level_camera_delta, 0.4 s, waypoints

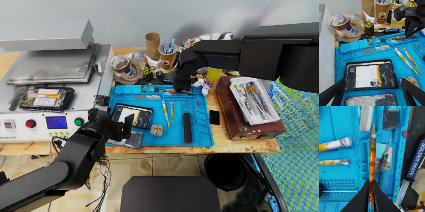R 64 515 386, -13 99 1, 4 0 100, 6. L -147 417 222, 24 52 82, 96 0 -29, 85. Base. Camera 561, -3 86 51, 100 4 0

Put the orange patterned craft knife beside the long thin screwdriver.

R504496503499501500494 L500500500499501501502 B500500499
